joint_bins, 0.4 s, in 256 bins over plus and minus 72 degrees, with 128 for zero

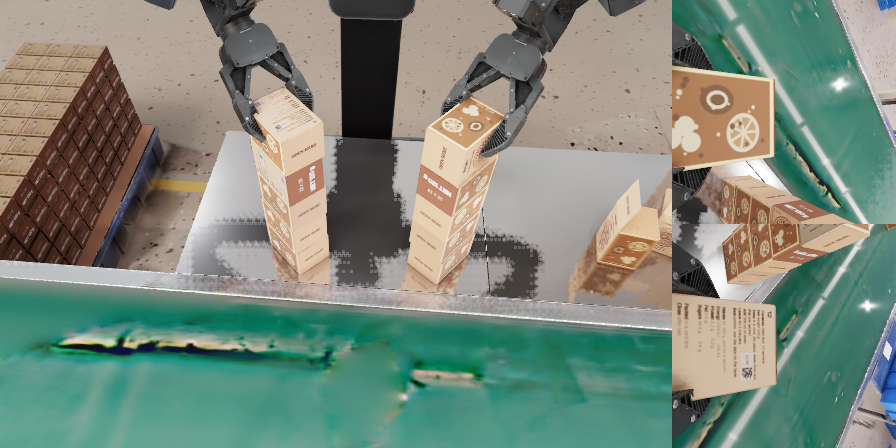R joints -53 -66 37 -134 -115 60 -37, 422 -109 315, 52 48 -70, 68 -74 0, 69. L joints -60 78 -45 -135 110 57 25, 421 164 315, 54 -45 -71, -64 -77 0, 68. Camera 1001 39 859, -60 -7 -80, -10 99 -2

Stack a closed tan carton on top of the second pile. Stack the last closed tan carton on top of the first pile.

127 126 127 128 127 129 130 223 128 130 129 127 128 128 126 223
